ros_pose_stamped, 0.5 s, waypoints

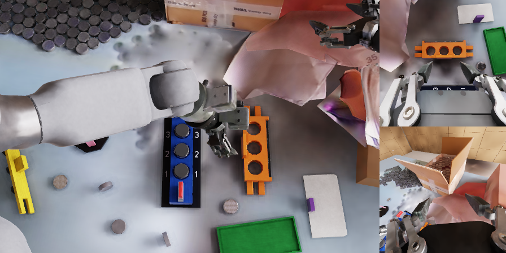R 547 -333 310, 80 21 -56, 26 -97 1, 88. L 390 -121 94, -12 -46 -88, -97 24 0, 68. Camera 118 44 1002, 34 -7 -94, -20 -98 0
right_pose: {position: {x: 0.5470, y: -0.3328, z: 0.3096}, orientation: {x: -0.875, y: -0.118, z: -0.466, w: 0.058}}
right_gripper: {position: 0.0882}
left_pose: {position: {x: 0.3899, y: -0.1212, z: 0.0936}, orientation: {x: 0.596, y: -0.764, z: 0.152, w: 0.195}}
left_gripper: {position: 0.0684}

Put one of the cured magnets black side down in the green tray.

left_pose: {position: {x: 0.3685, y: -0.0221, z: 0.1573}, orientation: {x: 0.478, y: -0.868, z: 0.075, w: 0.117}}
left_gripper: {position: 0.0687}
